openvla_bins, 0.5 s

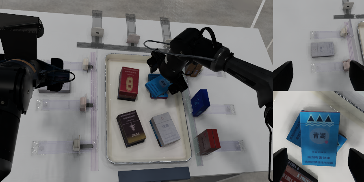R 81 -34 789, -18 36 91, 59 79 -19, 77. L -204 -48 507, -19 -21 96, 98 6 21, 72. Camera 719, 21 -45 -87

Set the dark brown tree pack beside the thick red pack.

109 154 106 150 106 65 198 128 128 128 128 128 128 182
